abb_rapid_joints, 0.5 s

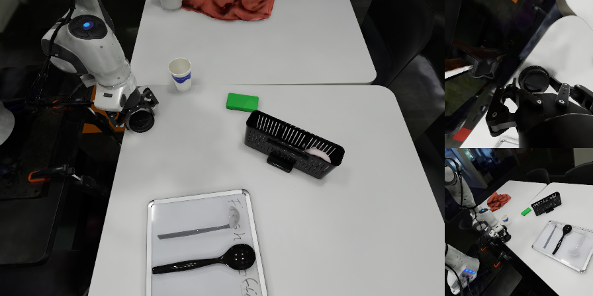R joints 12 44 13 -148 46 193 33, 335 106 5, -1 0 -100, 84 55 -1, 88. Camera 584 -340 666, 2 45 -89, 100 -6 -1
MoveAbsJ [12.3,43.9,13.3,-147.7,45.6,193.1,32.8], vmax, fine, tool0;
g_MoveTo 87.6;

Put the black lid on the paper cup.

MoveAbsJ [11.7,44.6,13.7,-147.1,45.6,193.8,32.8], vmax, fine, tool0;
g_MoveTo 39.1;
